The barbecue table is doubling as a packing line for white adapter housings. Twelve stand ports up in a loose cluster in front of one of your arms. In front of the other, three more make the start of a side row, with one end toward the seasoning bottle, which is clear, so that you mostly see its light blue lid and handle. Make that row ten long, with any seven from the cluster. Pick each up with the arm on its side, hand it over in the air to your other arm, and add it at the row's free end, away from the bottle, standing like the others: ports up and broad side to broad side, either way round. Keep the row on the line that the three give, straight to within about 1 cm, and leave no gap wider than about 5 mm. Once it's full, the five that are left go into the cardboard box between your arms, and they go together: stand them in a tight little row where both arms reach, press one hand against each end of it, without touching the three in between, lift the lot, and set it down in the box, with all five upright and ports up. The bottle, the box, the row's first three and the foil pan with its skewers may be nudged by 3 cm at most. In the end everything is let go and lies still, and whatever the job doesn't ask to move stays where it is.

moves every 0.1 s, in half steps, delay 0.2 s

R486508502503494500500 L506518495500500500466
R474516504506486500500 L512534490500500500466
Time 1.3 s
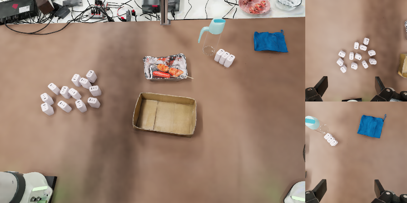C562 R630576386498600504600501509087e632525265 L384578381505600495599495490088e369523266

R448532507513474500500 L523566480500502500467
R428544512518464503500 L535590473503502500477
R404558508524454503500 L549618458503502500487
R389566503526446506500 L555636447
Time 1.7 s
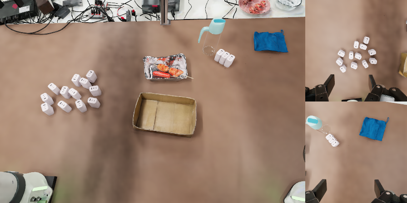C562 R627578388498600507599501515087e631525264 L385584380505600494599495490062e369523265

R380572498529440509476 L559646439504500499500
R376576493530438511476 L560652435
R375580489531436515479 L551630440506500498500
R373582488530438516489 L542608448506498498500
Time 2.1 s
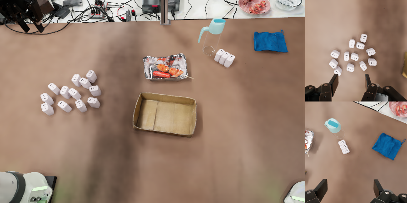C562 R609588392491598517591501541080e629524261 L392605375504600493599495487054e370523262

R372584483530438519500 L536588456506498498500
R370586480531440521500 L533578461506498498500
R369588473528442523500 L535576464506498498500
R370590469526444525500 L537576466506498498500
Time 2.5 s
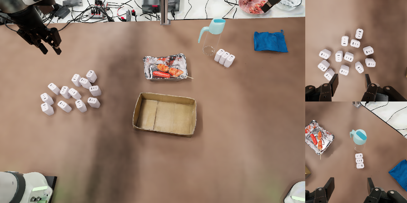C562 R588602392475594525573501568064e628524258 L398624368504600492599495485054e371522260

R372592462525448526500 L538578467506498498500
R376592457523450527500 L538580467
R381592444522456529500 L539582469
R387592433520458530500 L541584470
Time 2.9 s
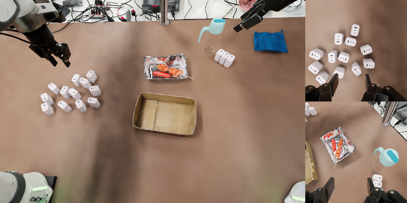C562 R567615386454585525551502586064e626525260 L402636363504600493599495484054e372522260

R399588416519462528500 L542584472
R411584402518466530500 L543584473
R422578388516470528500 L543584473502498499500
R428574380515472529500 L544582475
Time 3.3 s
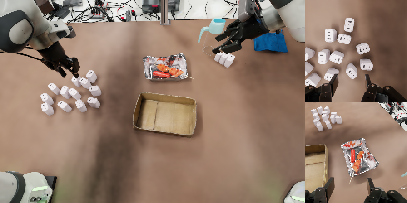C562 R549629374435574518530503595064e623526264 L407648359504600494599495484054e373523263

R425570372512472532500 L541576478
R420566373510474533500 L540572479
R409564385509476535500 L536566480
R400564396507478533500 L534560481504498499500
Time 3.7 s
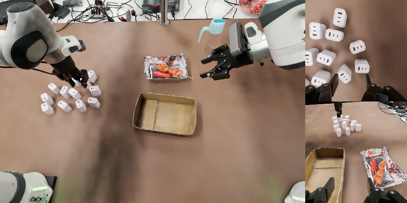C562 R536642356422562511516502599064e621527266 L412660354504600493598495483054e375524268

R396554428506482529500 L529550485
R394546456504486523500 L526542488
R406532486505492515500 L523534490
R416518506503496510500 L520528493
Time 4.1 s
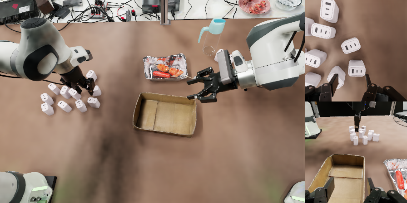C562 R524651341413550504506502600064e618529272 L415668351505600493598494483054e376525273

R442506515505498506500 L516518497
R465502517505500503500 L513510500
R482498516507502502500 L508504501
R489498512506502500500 L507502502
